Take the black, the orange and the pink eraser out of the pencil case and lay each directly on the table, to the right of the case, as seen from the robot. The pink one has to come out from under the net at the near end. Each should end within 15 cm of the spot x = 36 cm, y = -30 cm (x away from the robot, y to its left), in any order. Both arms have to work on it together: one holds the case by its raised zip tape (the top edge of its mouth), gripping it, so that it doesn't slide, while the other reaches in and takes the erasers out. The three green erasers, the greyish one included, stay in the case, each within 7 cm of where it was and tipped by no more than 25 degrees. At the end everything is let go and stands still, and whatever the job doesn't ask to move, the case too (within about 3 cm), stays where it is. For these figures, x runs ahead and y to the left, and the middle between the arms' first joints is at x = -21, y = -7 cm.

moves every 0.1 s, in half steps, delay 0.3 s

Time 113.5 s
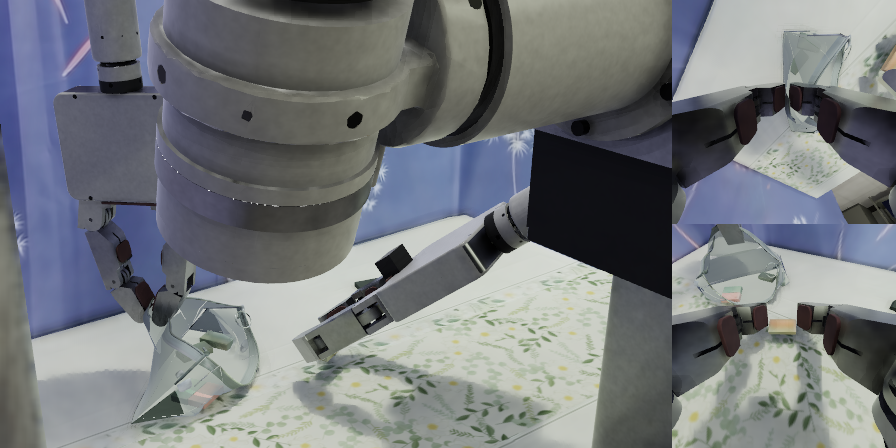C522 R496633490431563536550504587039e597546528 L445625486504600499597496474019e486482429

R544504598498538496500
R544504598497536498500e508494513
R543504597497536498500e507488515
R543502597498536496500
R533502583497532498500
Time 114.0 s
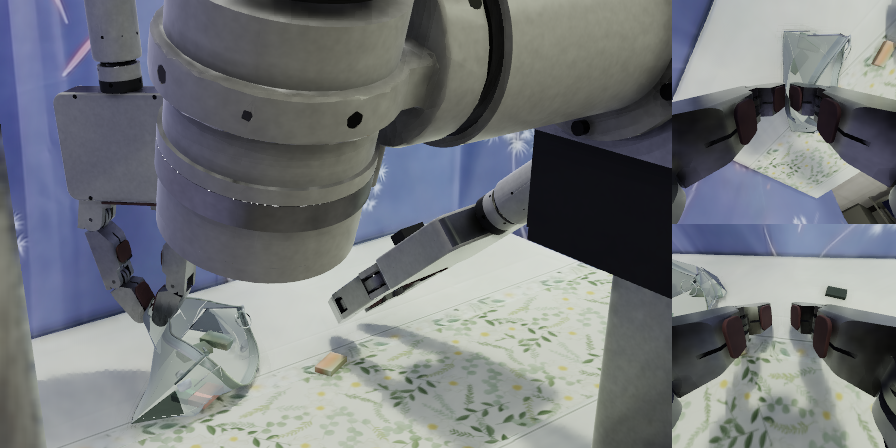C522 R509634515449566555576505564038e599549529 L445625486504600499597496474019e486482429

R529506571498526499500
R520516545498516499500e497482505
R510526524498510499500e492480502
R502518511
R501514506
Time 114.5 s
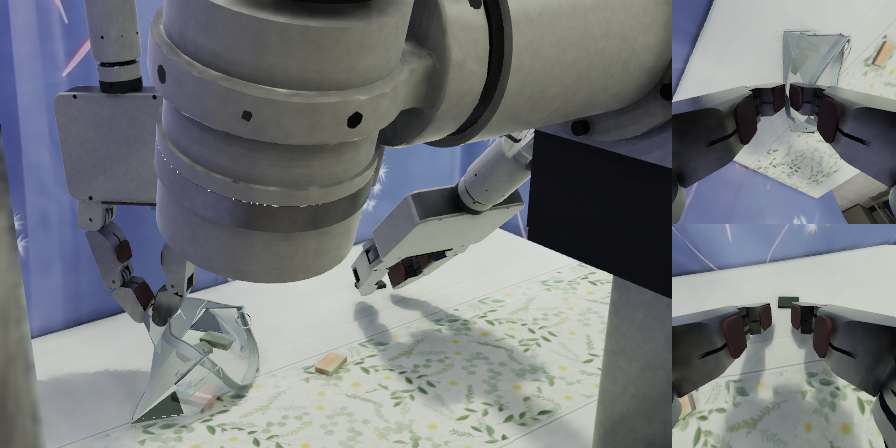C522 R518637536468569565591504541038e601548531 L445625486504600499597496474019e486482429

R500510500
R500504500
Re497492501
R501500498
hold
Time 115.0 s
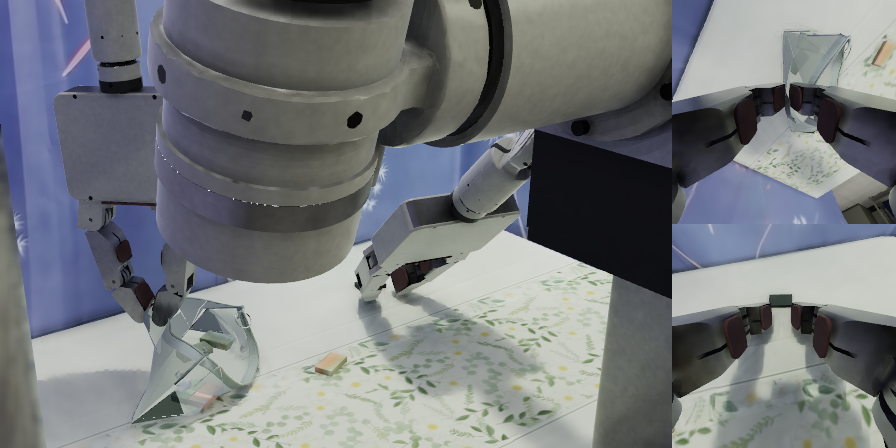C522 R519639539470569566592504538039e600546531 L445625486504600499597496474019e486482429

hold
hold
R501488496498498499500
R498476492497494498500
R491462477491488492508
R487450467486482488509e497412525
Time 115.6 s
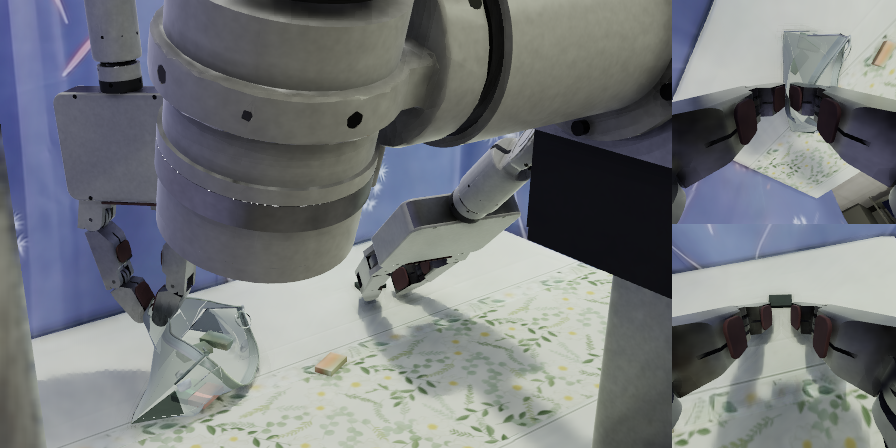C522 R519639539470569566593503538039e600544532 L445625486504600499597496474019e486482429

R475460449480478486506e495398521
R466472440480474484500
R461482432478474483505
R461486430478474483505e489420495
R461488430478474483500e483412486
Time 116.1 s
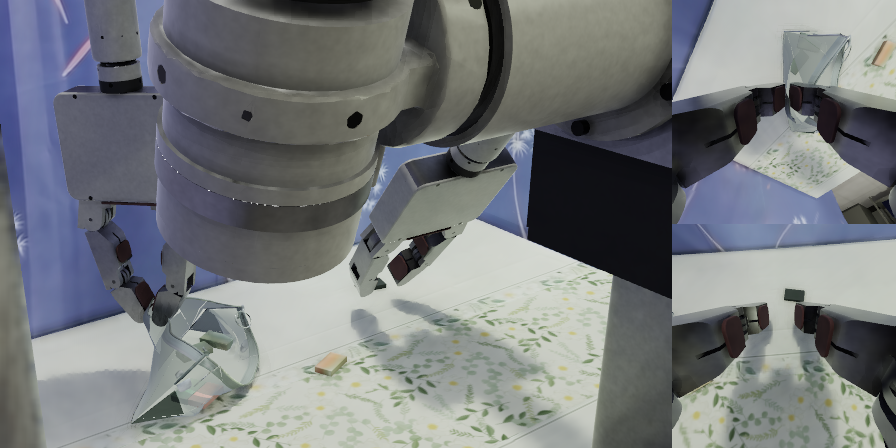C522 R516632529469580552586499552050e600529536 L445625486504600499597496474019e486482429

R458482435478474483505
R458486430478474483507
R458488427478474483500e469456464
R461502430480476484500e459456450
R458508445484480484500
